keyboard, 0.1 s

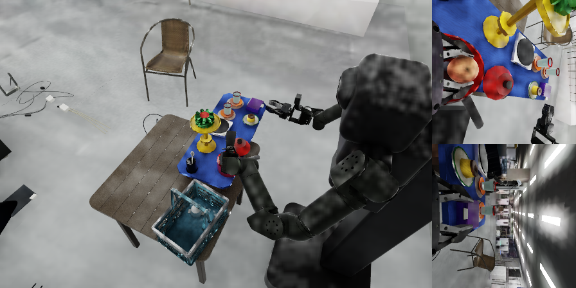R 311 1010 1185, -89 -6 44, 45 -1 90, 47. L 63 1006 788, 7 74 67, 99 0 -11, 47. Camera 1192, 0 75 66, 100 0 0

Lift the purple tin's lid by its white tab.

R> x1 L> x45
